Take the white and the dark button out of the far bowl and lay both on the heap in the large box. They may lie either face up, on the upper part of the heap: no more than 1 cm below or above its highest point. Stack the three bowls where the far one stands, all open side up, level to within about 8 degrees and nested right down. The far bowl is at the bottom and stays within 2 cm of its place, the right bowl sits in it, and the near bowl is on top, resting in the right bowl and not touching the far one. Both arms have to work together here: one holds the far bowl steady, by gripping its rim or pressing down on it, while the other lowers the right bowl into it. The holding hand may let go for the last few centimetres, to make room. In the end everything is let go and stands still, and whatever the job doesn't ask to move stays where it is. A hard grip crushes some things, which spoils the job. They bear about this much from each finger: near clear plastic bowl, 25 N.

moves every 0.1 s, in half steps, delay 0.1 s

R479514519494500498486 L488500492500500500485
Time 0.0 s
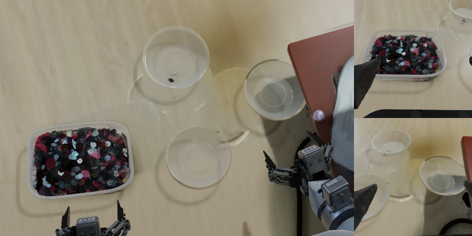C574 R558801319467556576590496542102e623729188 L457801287489557581599500514102e470727141

R461528536489498494486 L477500486500500500485
R449526549489498494490 L470502482500500500489
R449528549487498494483 L471502480500500500483e471480491
R448528551487498496485e482564582 L469504479497500501485e471478491
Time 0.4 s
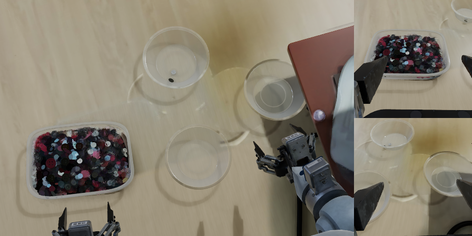C574 R551807325469564570590496544086e619738196 L453801285489557582599499514086e469725139

R450526551489498496490e485558587 L471504480497500501490
R451528549489496494483 L481502488500500500482
R449532547487498494485 L492502493500500500485
R447530548487498494490 L499502497500500500490
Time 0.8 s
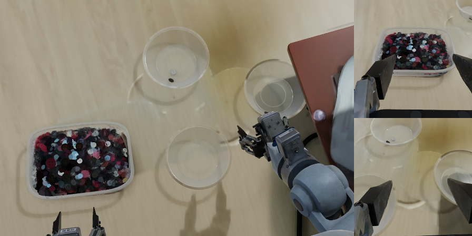C574 R541814334471572563590498545066e616749214 L449801282489557581599500514066e465722138

R451530549490494491483 L501502498500500500483
R451530549490494491485 L501502498500500500484
R450532545488494492490e503492654 L501502498500500500489
R456530553489494490483e489486646 L500500500500500500482
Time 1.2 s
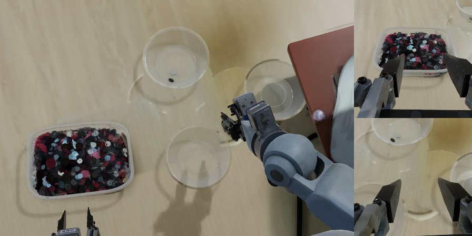C574 R531820342473579554589499546047e622751246 L449801282489557581599500514047e465722138

R457530556489496490485 L500500500500500500485
R456530553490498493490 L500500500500500500490
R454532550490498493488
R455534549488496492490e452474611
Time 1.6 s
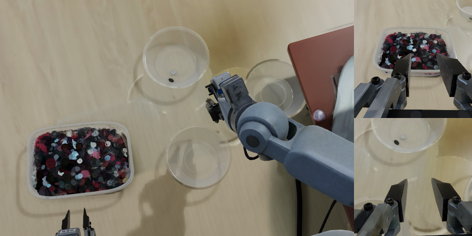C574 R521827351476585546588499548030e616749271 L449801282489557581599500514031e465722138

R456530551488496492494e446466609
R461528557489498490500
R458530554488498492500
R461530549490498493500
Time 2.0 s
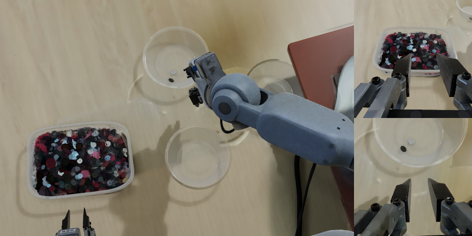C574 R511834360479591536587501550022e605744290 L449801282489557581599500514031e465722138

R483520534494500494500
R485516527496500494500e462470547
R482518524494498494500e458470545
R479512527496498494500
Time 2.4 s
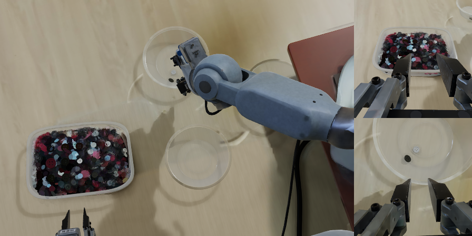C574 R506838365482594530586501550022e595739300 L449801282489557581599500514031e465722138

R486510523
R493512517496500499500e474474529
R494510513e477468533
R497502522499498496500
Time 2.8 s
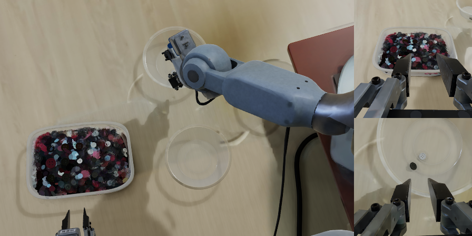C574 R502841369482595527586502550022e588735306 L449801282489557581599500514031e465722138

R492504512
R488506511497500497500
R493508510e473472525
R495502509e484472522
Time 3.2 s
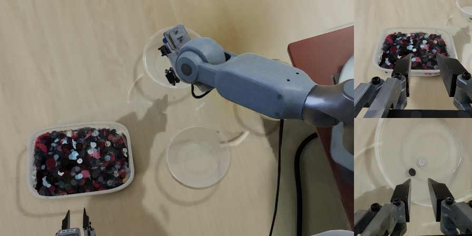C574 R500842370484596525586502551022e583732309 L449801282489557581599500514031e465722138

R506498513
R503500503
hold
hold
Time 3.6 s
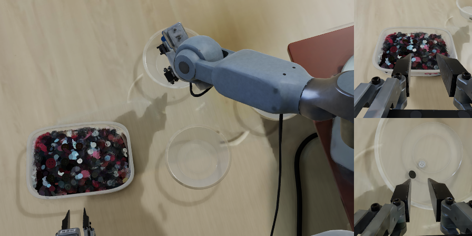C574 R500842371485596525586501551022e581729311 L449801282489557581599500514031e465722138

R500526513
R498554525
R507546519
R512536514
R505538512e458494501
